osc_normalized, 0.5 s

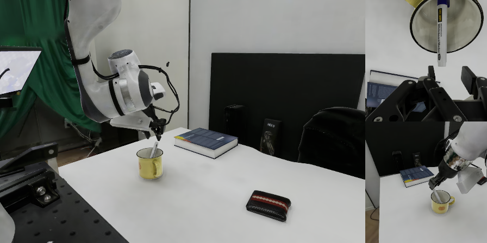R 563 385 138, 46 20 -87, -39 92 1, 42. Camera 46 -265 441, 69 67 -28, 69 -72 0

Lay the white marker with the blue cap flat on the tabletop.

[-0.007, -0.005, 0.017, 0.001, 0.015, 0.002, 0.05]
